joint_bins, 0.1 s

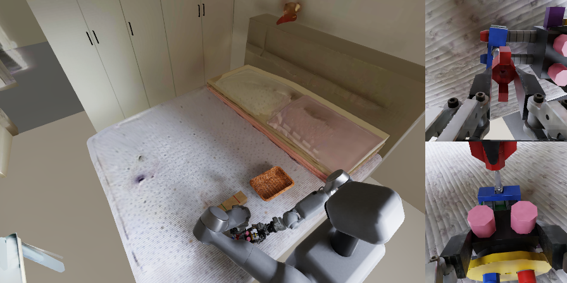R joints -16 42 -77 102 46 7 12, 338 45 79, 37 77 -52, 91 -42 1, 64. L joints -45 -70 114 -106 -149 22 -33, 364 109 130, 0 -1 -100, -43 -90 1, 22. Camera 41 520 1495, 56 -40 -73, -58 -81 0

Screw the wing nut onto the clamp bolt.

128 128 128 128 128 127 128 127 128 128 128 128 128 128 128 7
